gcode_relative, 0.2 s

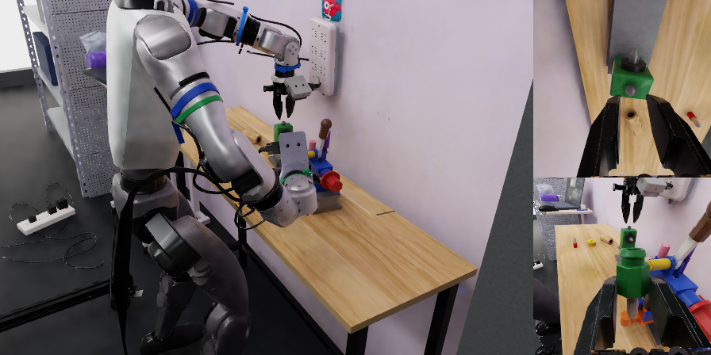R 239 -59 138, 25 96 -9, 97 -24 10, 26. L 327 208 132, 0 0 -100, -98 -18 0, 23. Camera -87 -875 585, 28 83 -48, 95 -32 0

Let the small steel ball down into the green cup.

T1 G91 G1 X0.0 Y0.0 Z0.0 A0.0 B0.0 C0.0 S0.0
T2 G91 G1 X0.3 Y1.3 Z-3.8 A0.0 B0.0 C0.0 S22.3
